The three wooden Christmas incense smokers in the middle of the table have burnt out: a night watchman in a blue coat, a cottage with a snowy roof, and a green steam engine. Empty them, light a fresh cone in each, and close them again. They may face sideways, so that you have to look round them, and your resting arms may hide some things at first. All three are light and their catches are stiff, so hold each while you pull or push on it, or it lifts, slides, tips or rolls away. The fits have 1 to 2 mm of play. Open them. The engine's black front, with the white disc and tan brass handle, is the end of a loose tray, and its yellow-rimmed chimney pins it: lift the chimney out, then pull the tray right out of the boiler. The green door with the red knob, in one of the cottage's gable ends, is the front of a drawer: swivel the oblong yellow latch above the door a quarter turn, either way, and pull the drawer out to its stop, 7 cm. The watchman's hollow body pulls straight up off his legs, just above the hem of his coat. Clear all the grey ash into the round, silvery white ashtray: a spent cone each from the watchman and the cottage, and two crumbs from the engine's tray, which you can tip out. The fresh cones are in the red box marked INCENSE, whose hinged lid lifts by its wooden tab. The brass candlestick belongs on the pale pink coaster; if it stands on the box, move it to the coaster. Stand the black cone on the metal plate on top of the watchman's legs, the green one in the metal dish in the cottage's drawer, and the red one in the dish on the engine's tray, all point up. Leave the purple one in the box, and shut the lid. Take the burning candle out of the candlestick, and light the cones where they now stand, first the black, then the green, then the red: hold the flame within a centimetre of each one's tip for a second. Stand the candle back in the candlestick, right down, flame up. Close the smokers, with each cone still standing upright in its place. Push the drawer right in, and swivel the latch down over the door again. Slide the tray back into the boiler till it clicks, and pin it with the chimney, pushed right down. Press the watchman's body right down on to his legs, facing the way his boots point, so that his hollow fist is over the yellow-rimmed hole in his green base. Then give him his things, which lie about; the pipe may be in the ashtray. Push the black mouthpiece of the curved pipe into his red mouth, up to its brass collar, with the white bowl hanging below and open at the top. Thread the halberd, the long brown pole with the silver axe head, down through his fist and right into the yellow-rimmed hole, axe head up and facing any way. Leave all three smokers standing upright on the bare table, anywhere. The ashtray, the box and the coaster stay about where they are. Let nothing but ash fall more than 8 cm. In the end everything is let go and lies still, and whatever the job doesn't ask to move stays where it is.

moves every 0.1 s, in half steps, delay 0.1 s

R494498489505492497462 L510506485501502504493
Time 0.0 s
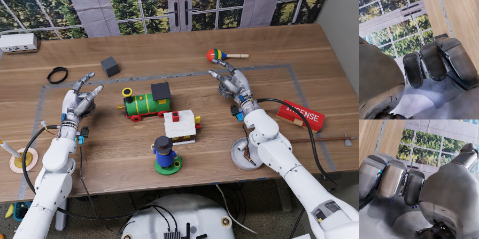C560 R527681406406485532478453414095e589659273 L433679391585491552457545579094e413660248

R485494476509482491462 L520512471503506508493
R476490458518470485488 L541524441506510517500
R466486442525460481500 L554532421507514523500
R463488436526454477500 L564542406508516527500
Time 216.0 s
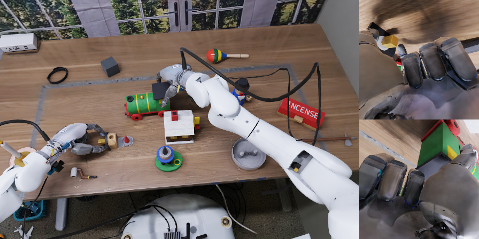C560 R487697393483599498514500401091e579649300 L431715355550586507477505597039e387637238

R500502500500498500460
R502502502500500500460
R502502502500502500460
R502502502500502500460
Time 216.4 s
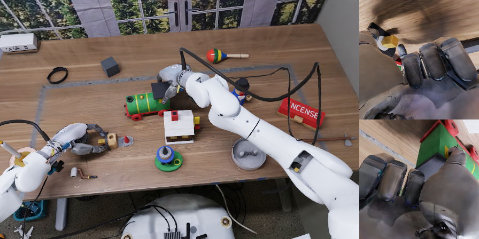C560 R486697393483599498515501401056e579648300 L431715355550586507477505597039e387638238

R502502502500500500460
R502506500
R502504500
R504504501
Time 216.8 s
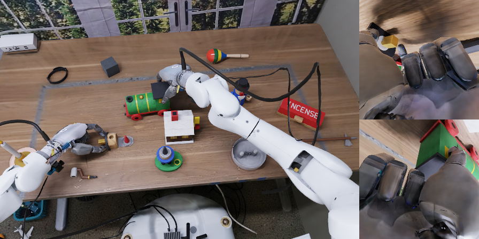C560 R486697393483598498515501401056e579649300 L431715355550586507477505597039e387638238

R504504501
R504504501
R504502501
R504502501
R504500501
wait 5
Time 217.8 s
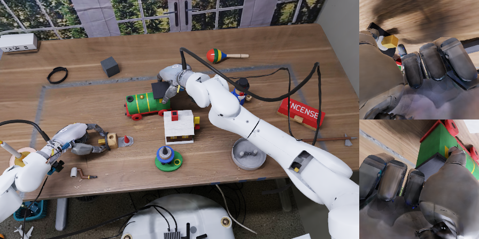C560 R487697393483598498515501401056e580648300 L431715355550586507477505597039e387638238

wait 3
L500500502500500502462
L500500502500500502462
L502498500500500500492
L502498498500500500492
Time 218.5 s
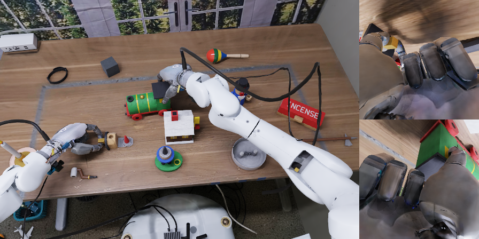C560 R487697393483599498515501401056e580648300 L431715356549587507476505597010e387637238

R500500500 L502498500500500500492
R500502500
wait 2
L502480498
L501462496
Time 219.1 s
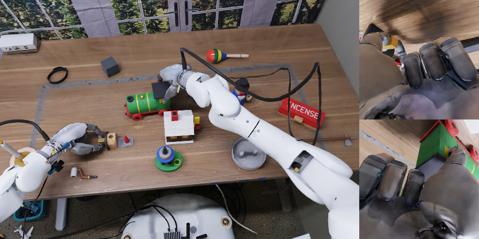C560 R487697393483599498515501401056e580648300 L431714355549587507476506597010e385635237

L498434475
R500500500 L493416454
L482434497
L475458549e507518519
